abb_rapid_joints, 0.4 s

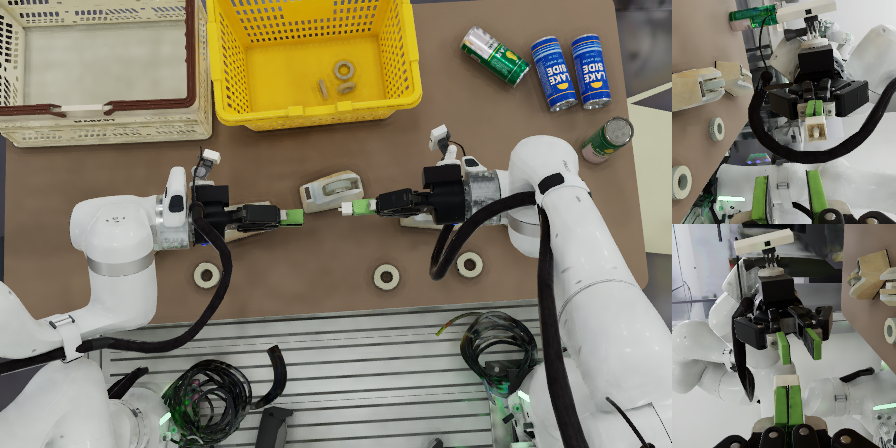R joints -22 -17 39 -157 108 93 -51, 339 -46 216, -1 100 -4, 0 -4 -100, 3. L joints -82 -35 60 -158 -88 137 57, 332 62 197, 0 -99 -15, -3 -15 99, 24. Camera 112 1 1420, 17 0 -99, -6 -100 -1
T_ROB_R: MoveAbsJ [-21.9,-17.1,39.0,-156.5,107.8,92.8,-51.5], vmax, fine, tool0;
T_ROB_R: g_MoveTo 2.9;
T_ROB_L: MoveAbsJ [-82.4,-35.1,60.1,-157.6,-88.2,136.5,57.4], vmax, fine, tool0;
T_ROB_L: g_MoveTo 24.4;

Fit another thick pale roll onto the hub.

T_ROB_R: MoveAbsJ [-28.9,-18.5,30.6,-159.5,95.0,84.1,-52.8], vmax, fine, tool0;
T_ROB_R: g_MoveTo 0.0;
T_ROB_L: MoveAbsJ [-60.5,-39.0,36.6,-164.8,-57.3,147.5,28.5], vmax, fine, tool0;
T_ROB_L: g_MoveTo 63.3;
